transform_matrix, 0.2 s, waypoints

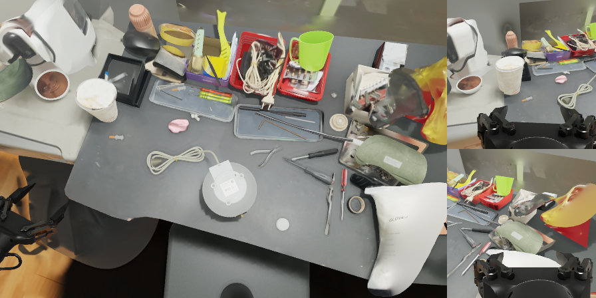R 296 -464 191, 75 28 -59, 37 -93 3, 89. L 302 443 199, 75 -33 -57, -40 -92 -1, 89. Camera 230 60 1003, 23 1 -97, 5 -100 0
right matrix: 0.541 0.371 0.754 0.296 0.240 -0.928 0.284 -0.464 0.806 0.027 -0.592 0.191; gripper: 0.089
left matrix: 0.519 -0.402 0.755 0.302 -0.235 -0.916 -0.326 0.443 0.822 -0.008 -0.569 0.199; gripper: 0.089

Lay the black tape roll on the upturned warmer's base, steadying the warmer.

right matrix: 0.538 0.386 0.749 0.302 0.262 -0.921 0.287 -0.463 0.801 0.042 -0.597 0.194
